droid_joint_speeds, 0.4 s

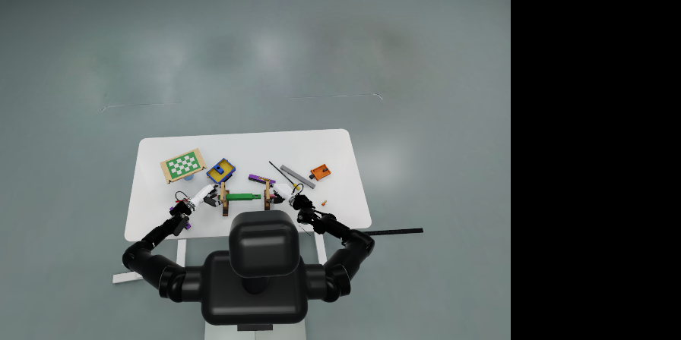R joints 40 -30 22 88 -84 -5 -21, 423 -65 59, -1 87 -50, 100 0 -1, 43, tips -45 117 186, -46 179 203, -49 123 148, -68 130 138, -88 137 128. L joints -30 34 -26 -71 61 5 -18, 422 144 80, 0 -98 -21, 100 0 0, 42, tips 36 105 189, 38 183 200, 43 125 148, 65 130 140, 85 134 133. Camera -90 -7 1309, 47 0 -88, -1 -100 0

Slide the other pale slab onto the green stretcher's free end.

[0.01, 0.06, -0.02, 0.00, -0.03, -0.02, -0.06, 1.00, 0.000, 0.000, 0.000, 0.000, 0.000, 0.000, 0.000, 0.000, 0.000, 0.000, 0.000, 0.000, 0.000, 0.000, 0.000, 0.00, 0.00, 0.00, 0.00, 0.00, 0.00, 0.00, 1.00, 0.000, 0.000, 0.000, 0.000, 0.000, 0.000, 0.000, 0.000, 0.000, 0.000, 0.000, 0.000, 0.000, 0.000, 0.000]
